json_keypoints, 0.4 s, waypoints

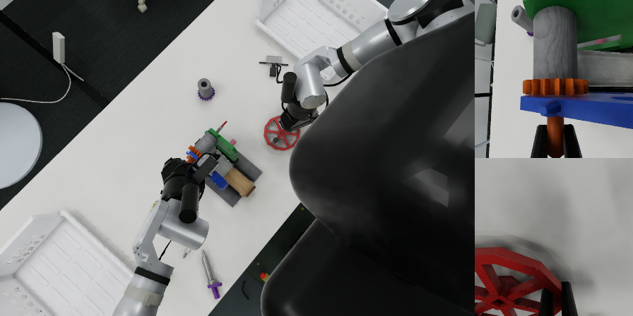R 207 -265 19, -15 8 -99, -43 -90 0, 9. L 364 91 153, 47 -41 -78, -86 -2 -51, 16. Camera 170 86 932, 13 -14 -98, -75 -66 0
{"right": {"points": [225.6, -274.5, 137.4, 213.3, -252.5, 19.2, 201.1, -278.2, 19.1]}, "left": {"points": [307.2, 140.1, 246.6, 348.4, 90.6, 143.8, 379.2, 91.2, 162.1]}}

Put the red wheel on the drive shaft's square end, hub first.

{"right": {"points": [224.5, -274.7, 181.2, 210.3, -256.5, 63.0, 201.8, -274.6, 63.0]}, "left": {"points": [307.2, 140.1, 246.6, 355.2, 90.7, 147.8, 372.4, 91.1, 158.0]}}
